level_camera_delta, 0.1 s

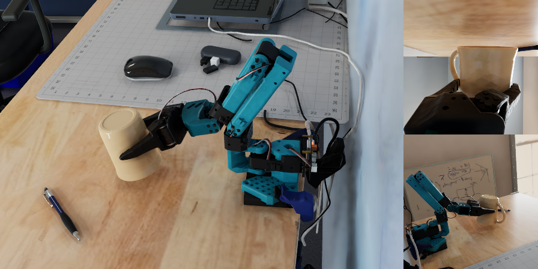R -150 523 652, -90 33 29, -30 1 -95, 73. Camera 596, -4 63 77, 100 7 0

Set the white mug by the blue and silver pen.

R502509499500500500459
